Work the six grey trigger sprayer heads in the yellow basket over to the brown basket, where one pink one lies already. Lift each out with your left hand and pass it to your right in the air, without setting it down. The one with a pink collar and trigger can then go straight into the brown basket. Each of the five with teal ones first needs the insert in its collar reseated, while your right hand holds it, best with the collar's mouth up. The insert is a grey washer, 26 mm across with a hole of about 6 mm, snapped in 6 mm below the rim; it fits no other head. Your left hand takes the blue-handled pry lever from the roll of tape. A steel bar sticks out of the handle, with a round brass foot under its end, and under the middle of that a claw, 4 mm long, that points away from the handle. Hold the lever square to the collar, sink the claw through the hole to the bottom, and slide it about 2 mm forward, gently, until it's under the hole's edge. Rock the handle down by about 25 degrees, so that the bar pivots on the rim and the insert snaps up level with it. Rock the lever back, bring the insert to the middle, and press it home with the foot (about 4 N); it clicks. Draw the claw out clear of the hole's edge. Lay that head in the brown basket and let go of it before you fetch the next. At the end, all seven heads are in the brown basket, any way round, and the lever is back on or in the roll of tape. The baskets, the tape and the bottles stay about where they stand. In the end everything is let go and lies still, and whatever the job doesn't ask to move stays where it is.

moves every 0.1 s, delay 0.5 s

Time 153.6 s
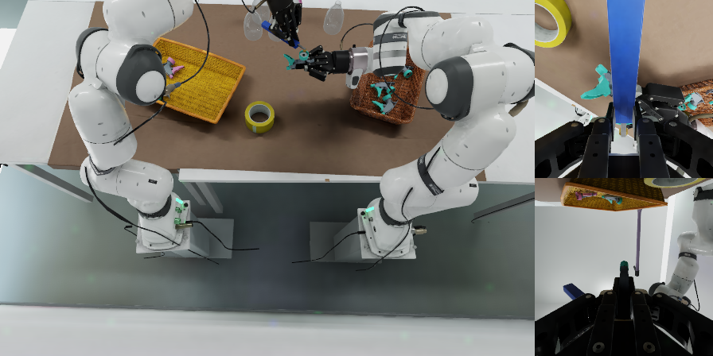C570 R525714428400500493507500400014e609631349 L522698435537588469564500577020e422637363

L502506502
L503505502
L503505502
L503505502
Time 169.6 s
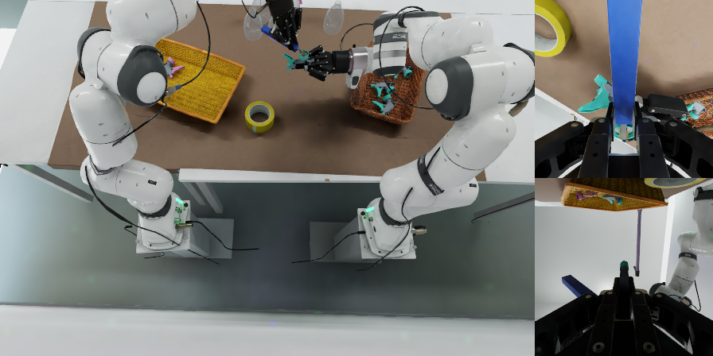C570 R525714428400500493507500400014e609631349 L522702435534590472564499576020e423637362

hold
hold
hold
hold
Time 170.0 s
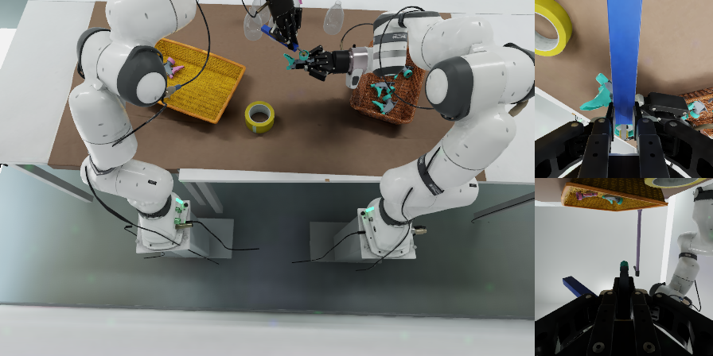C570 R525714428400500493507500400014e609631349 L522701435534590472565500576020e422637362

L501501502
L500501502
L500501502
L501501501
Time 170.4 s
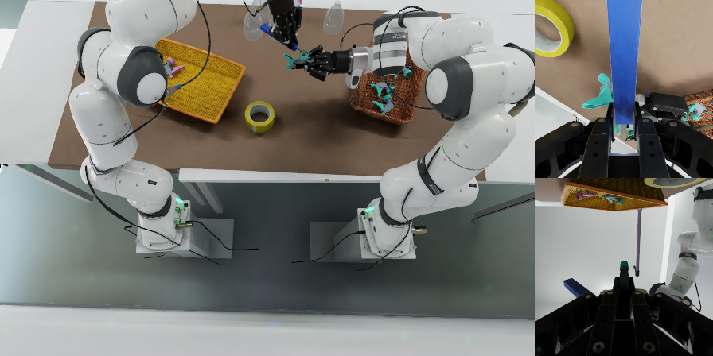C570 R525714428400500493507500400014e609631349 L521701435532591473565500576020e423637362

L501501501
L501501501
L500491499
L499480497
L493475477
L487473458
L479488434
L473502416
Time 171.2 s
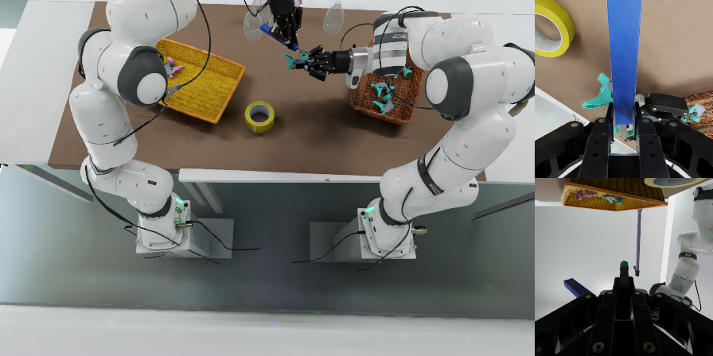C570 R525714428400500493507500400014e609631349 L521701435532591473564501577020e423637362

R509502500 L468532414502499499490
R518503501 L466557423504499499490
R540505502502500498490 L467579438504499498490
R559507502505500497490 L470590449504498498490
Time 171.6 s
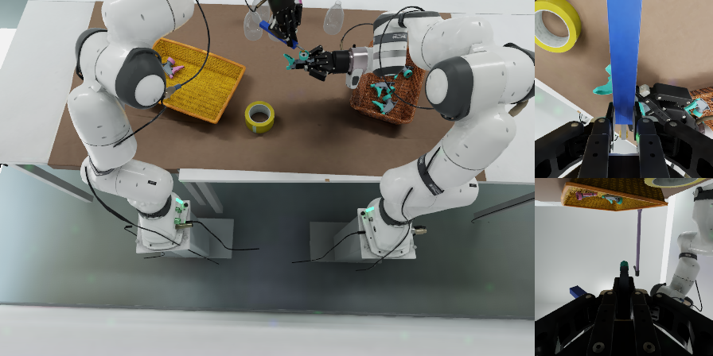C570 R525714428400500493507500400014e609631349 L520695431531591472565501576020e422635358

R573507502515500489490 L475593458503498498490
R579505501524500483490 L478591463503499498490
R575501498533497476490 L482580470503499497490
R570498496538495471490 L485569476503499497490
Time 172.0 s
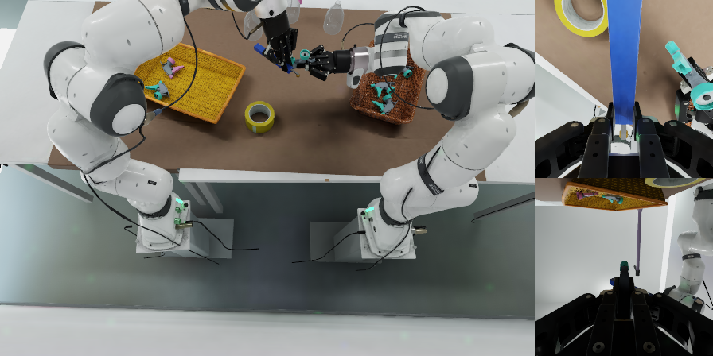C570 R527714429400500493507500400014e610631349 L515701409529591471566503576020e417628340

R566498495541492468490 L489552484503499497490
R565499495541489466490 L492541490502499497490
R566503495540485466490 L496529495502500497490
R567508497539483467490 L497522498501500497490
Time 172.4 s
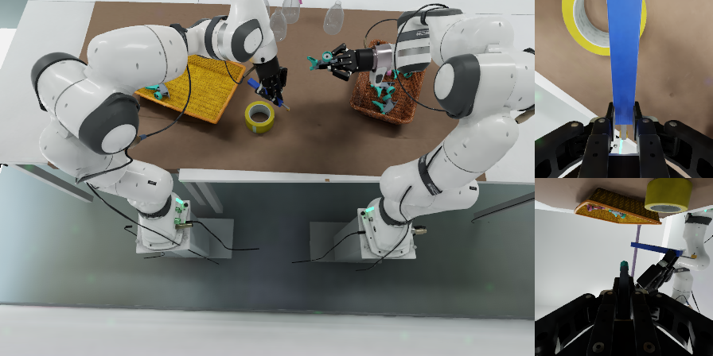C570 R548717430401511494508515401014e614629345 L510728397529592472565503576020e416626331

R565519498536480468490 L498515499501500496490
R562528499533478468490 L498510499502500496490
R553545498528476469490 L498507499502499497490
R545557499525476470490 L497505498502499497490
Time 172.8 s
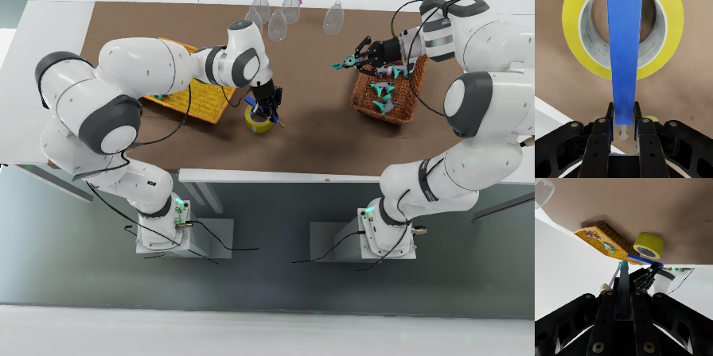C570 R569716429411545496528547416014e614625331 L507743392529592473565502576020e416626332

R532566498518481477490 L497505498502499497521
R523570498512486484490 L497505498502499497521
R516562498506492490490 L496504498502500498521
R513555501502495494490 L495502498501500499512
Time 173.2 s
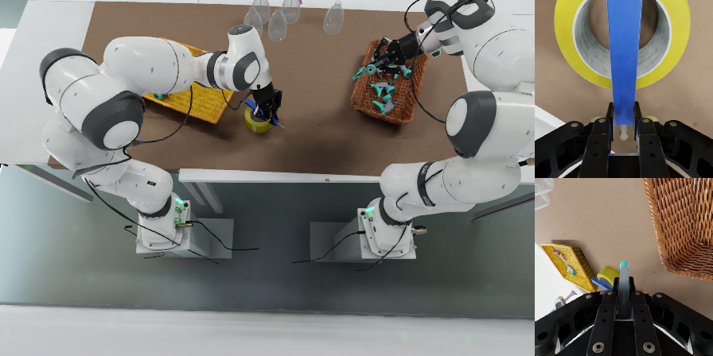C570 R588720428432573500561557446014e612624320 L507746392529592473565502576020e417627334

R509541504501497497490 L495491499
R506531507 L494481501
R503519508 L484466505
R500511508 L473455508501501500500
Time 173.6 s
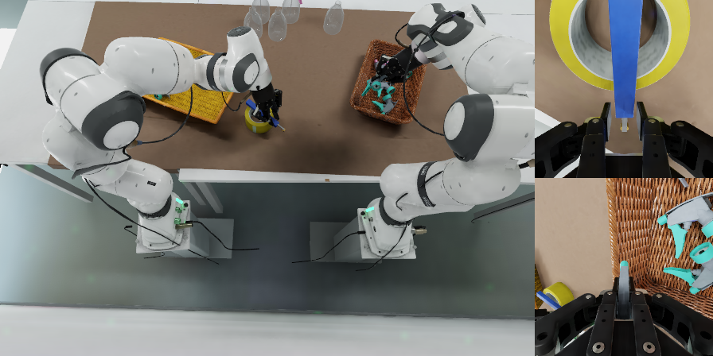C570 R597737427449586504581549468014e611624320 L507748392531591474565500576035e417627334

R499505508502500500528 L452456513503507500500
R499502508502500500528 L436461517506513500500
R499502508502501500528 L425475518509520501507
R499502508502501500517 L419488517512526502507
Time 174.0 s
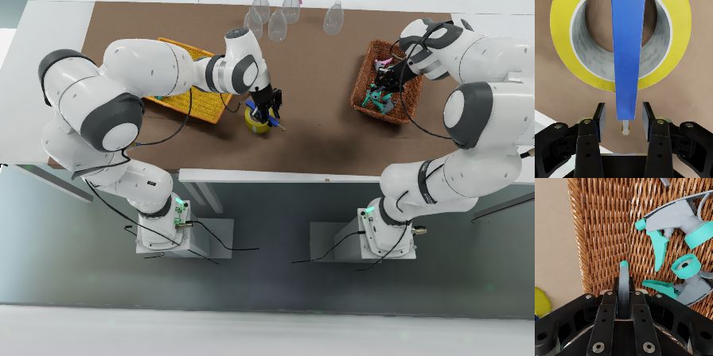C570 R600749425452588503584547471014e612624326 L507747392532591475565499576041e416626332

R502496506 L417496515513531503506
R505489504 L418499514514533504500
R512472503 L419499514513534505500
R518456501 L420498513513535506500
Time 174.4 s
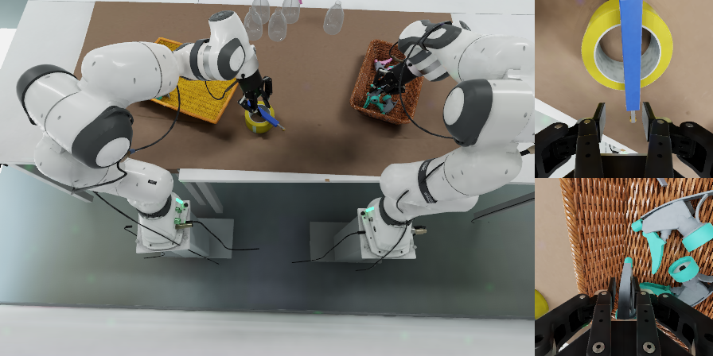C570 R601751425453588503584546471030e612625328 L495735397532592476570494571041e412625323

R519441498 L420497513512535506500
R521433495 L420497513512536507500
R519439492 L419497513511536507500
R516448491497501498500 L419497513510536507500
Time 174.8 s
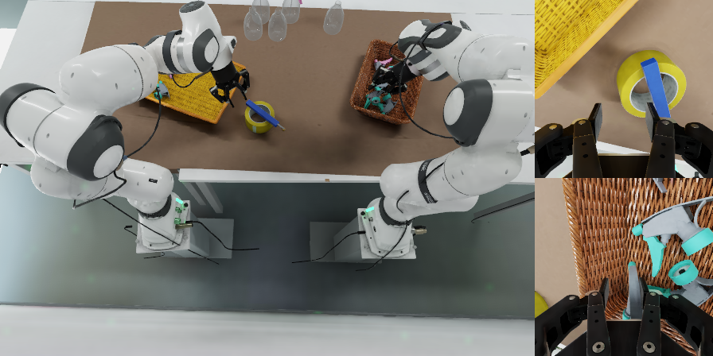C570 R601750427453588505584546471041e612625327 L473734404527594481588484544048e408625315

R512468491496501497500 L420497514510536508500
R510483491496501497500 L420498515510536508500
R508494492495501497500 L421501517509535509500
R508498492495502497500 L421504517509534509500
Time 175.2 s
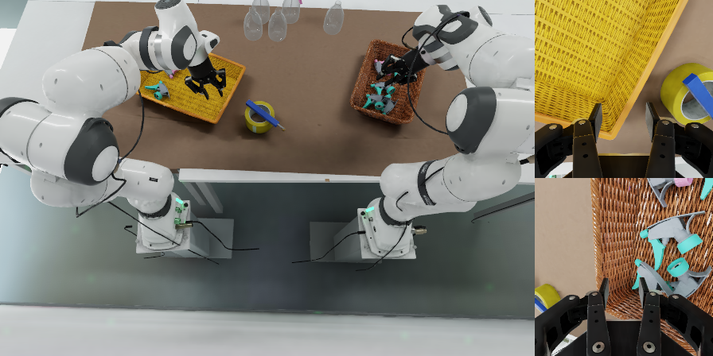C570 R605736429451587506583549474041e612624322 L452734410519597487598482507048e406625311

R508498492495502497500 L422512517507530509500
R508498493495502497500 L423519516505525508500
R507497495497501498500 L433526514503517507500
R504497497 L442531514501511506500
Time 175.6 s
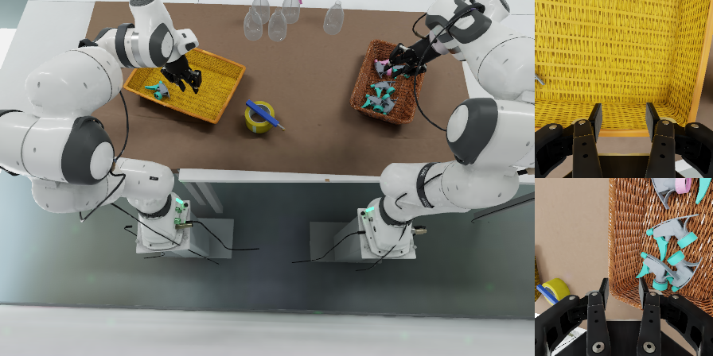C570 R607725429450587507583550475041e611624316 L430734415511599492594487468048e403626309

R502498498 L455530512499506506500
L464527511498504505500
L475518509498502505500
L481511507498502505500
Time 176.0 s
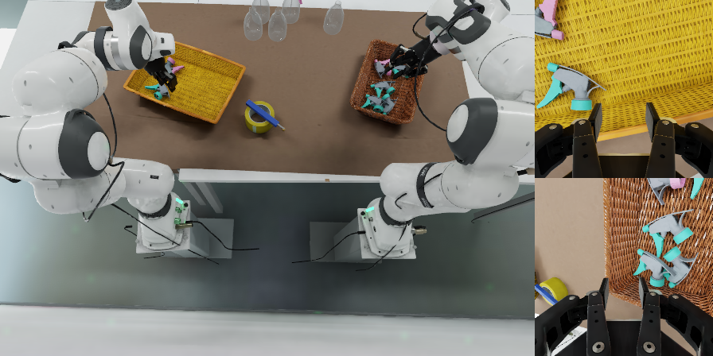C570 R608726427452588505584547472041e611624316 L409737420505600499580495441048e401626309

L485505505498501505500
L486501505499501504500
L486500505499501504500
L486500505499501504500
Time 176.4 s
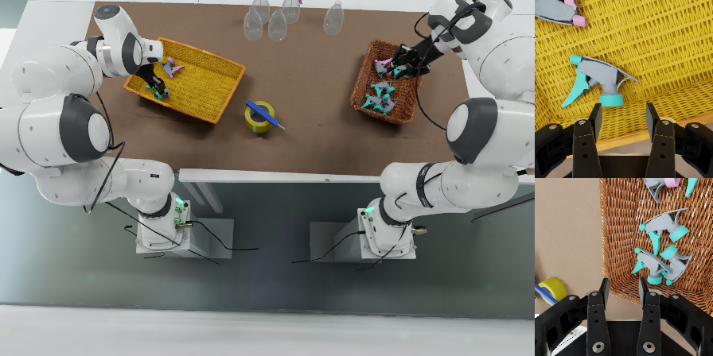C570 R609725427452588504584547472041e611624316 L398745423504600500576497436048e400625314

L488500505499500504500
L492501504
L496501503
L499501501
